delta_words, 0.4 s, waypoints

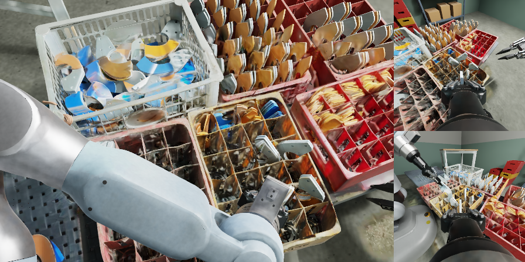R 380 727 235, -72 57 40, 49 0 87, 30. L 151 724 227, 29 81 51, 87 0 -49, 12. Camera 987, 0 88 47, 100 0 0

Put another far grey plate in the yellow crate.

R right 0 tipaway 0 open 1 L down 65 ccw 1 tipleft 1 close 12
